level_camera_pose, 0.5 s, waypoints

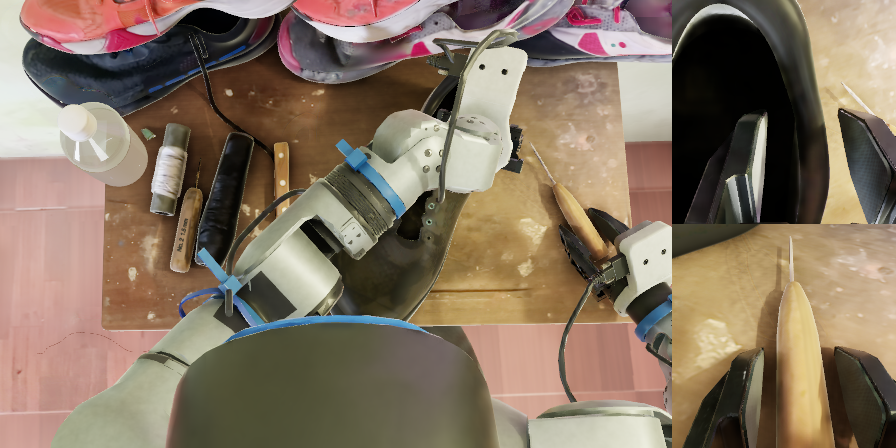R 267 750 131, -44 42 80, 88 1 48, 35. L 158 685 218, 35 85 40, 92 -22 -32, 35. Camera 759, 0 98 17, 100 0 0
R567687283456542580588501548035 L540671304535585540592478468035

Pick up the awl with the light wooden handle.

R569672279455542579587501549036 L533653302540582540589477460036
